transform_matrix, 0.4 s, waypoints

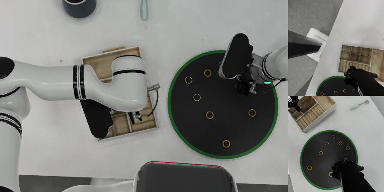R 348 -174 35, 8 10 -99, 94 -33 4, 25. L 243 96 74, 2 -6 -100, 89 46 -1, 1. Camera 76 50 1067, 20 2 -98, 10 -99 0
right matrix: 0.325 0.943 0.076 0.348 0.938 -0.331 0.102 -0.174 0.122 0.038 -0.992 0.035; gripper: 0.025
left matrix: -0.456 0.890 0.020 0.243 0.888 0.456 -0.055 0.096 -0.058 -0.007 -0.998 0.074; gripper: 0.001

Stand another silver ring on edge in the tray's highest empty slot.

right matrix: 0.338 0.941 0.003 0.359 0.941 -0.338 0.005 -0.181 0.006 0.002 -1.000 0.031; gripper: 0.024
left matrix: -0.338 0.933 0.123 0.254 0.941 0.337 0.028 0.098 -0.015 0.125 -0.992 0.064; gripper: 0.000
